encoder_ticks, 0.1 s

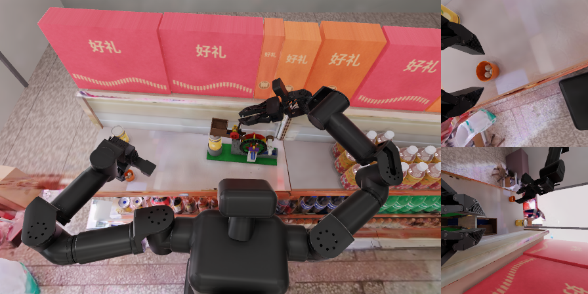R joints -98 -50 74 -100 -73 38 50, 477 0 282, 2 87 -49, 100 -2 -1, 25. L joints -76 108 -75 -132 -12 6 -85, 302 485 70, 9 25 -96, -94 35 0, 65. Camera -167 46 1088, 53 3 -85, 8 -100 1
928,1480,2887,915,1219,2484,2614,25,1184,3277,1194,550,1906,2112,1086,65

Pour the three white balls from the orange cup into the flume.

934,1479,2890,912,1223,2479,2612,14,1184,3277,1194,550,1906,2112,1086,65
